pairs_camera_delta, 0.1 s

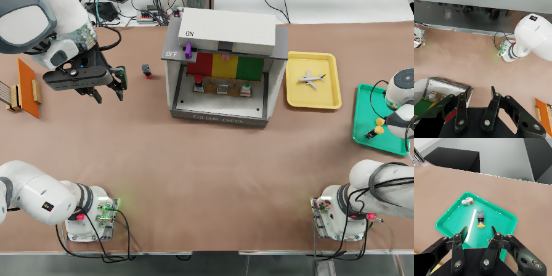R 797 -115 981, 53 18 83, 26 89 -37, 61. L -267 -112 631, 3 51 86, -99 14 -5, 52. Camera 1042, -1 -35 -94

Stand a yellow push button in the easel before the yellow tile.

R: position x=+19 y=+4 z=+36 rotation rx=+0.8 ry=-1.4 rz=+2.6 | L: grip=-1
